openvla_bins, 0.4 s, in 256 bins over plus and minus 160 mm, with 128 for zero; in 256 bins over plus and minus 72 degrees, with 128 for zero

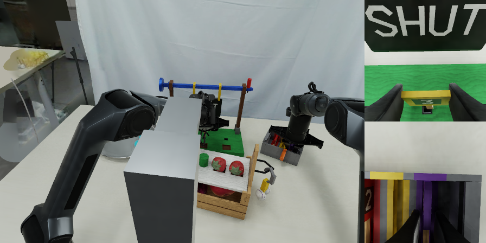R 386 95 803, 17 65 74, 83 30 -47, 13. L 82 9 842, 9 11 99, 99 6 -10, 44. Camera 566, 0 -83 -56

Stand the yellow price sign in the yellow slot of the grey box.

128 128 128 128 128 128 33 128 127 128 128 128 128 81
